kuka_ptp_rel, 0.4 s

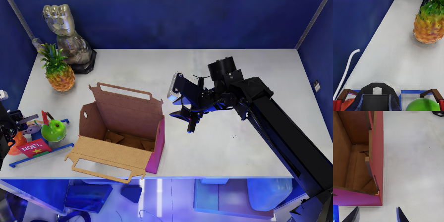R joints 20 98 94 -48 -37 -41, 379 -57 239, 24 72 -65, 95 -30 2, 34. L joints 17 81 61 -14 -1 -1, 414 433 187, 76 24 -60, 30 -95 0, 24. Camera 4 -4 846, 52 -4 -85, -7 -100 0

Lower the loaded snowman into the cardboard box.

R: PTP_REL {A1 3.89, A2 3.57, A3 3.94, A4 1.82, A5 2.39, A6 3.72}
R: GRIP(35.3)
L: PTP_REL {A1 -0.05, A2 -0.57, A3 3.51, A4 -3.97, A5 -0.04, A6 -0.05}
L: GRIP(0.0)
